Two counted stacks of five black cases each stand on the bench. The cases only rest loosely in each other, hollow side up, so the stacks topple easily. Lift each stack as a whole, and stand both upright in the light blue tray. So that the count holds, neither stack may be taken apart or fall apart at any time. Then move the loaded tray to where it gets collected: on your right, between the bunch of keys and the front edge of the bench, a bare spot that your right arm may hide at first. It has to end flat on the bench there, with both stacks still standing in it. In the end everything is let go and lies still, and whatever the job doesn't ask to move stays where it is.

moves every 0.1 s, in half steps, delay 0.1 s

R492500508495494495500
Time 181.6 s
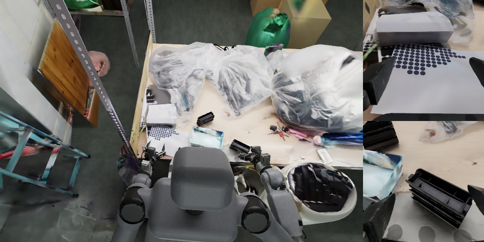C558 R605788375482558580598503520089e630744226 L472792388520528594598502479088e436765227

R485500516487488491500
R478494528482478486500e590440587
R474492535482474484500e616396617
R474496537478472479500
R474500535476472479500
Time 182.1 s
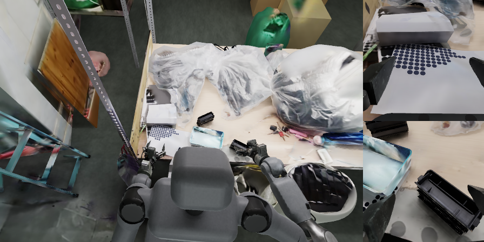C558 R599788380476570568594499535089e645732242 L472792388520528594598502479088e436765227

R479496538478472479500e561360654
R484496537484472479500e534386630
R496496526485482483500e516416589
R493498529488478486500e510424590
R502494524481484482500e505402594
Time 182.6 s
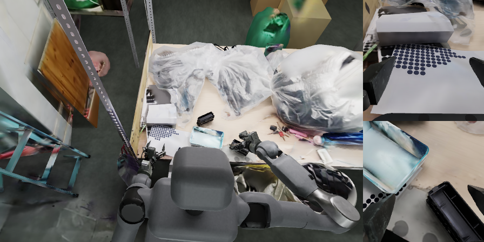C558 R592789386473580554586495552089e657712268 L472792388520528594598502479088e436765227

R500492533473478476500e490338651
R498490542466470469500e468292694
R502488551459462461500e440254731
R519482561456456449500e408214758
R549474572453452435500e374182771
